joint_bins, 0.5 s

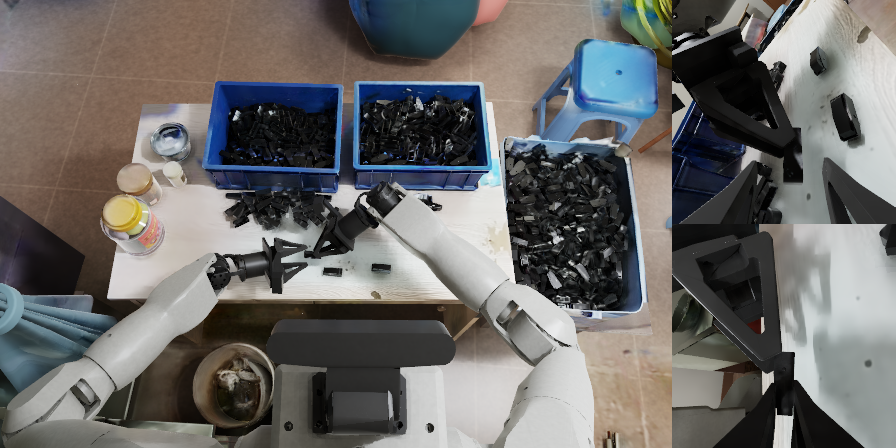R joints -36 -25 59 78 -30 -49 65, 483 81 72, -39 74 -54, 75 -7 -65, 12. L joints 13 55 -49 -97 -13 -34 14, 470 118 73, 27 -93 -27, -64 3 -77, 45. Camera 59 13 1268, 38 2 -92, 1 -100 -2

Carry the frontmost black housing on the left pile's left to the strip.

128 129 129 127 128 129 129 0 128 128 128 128 128 128 128 130
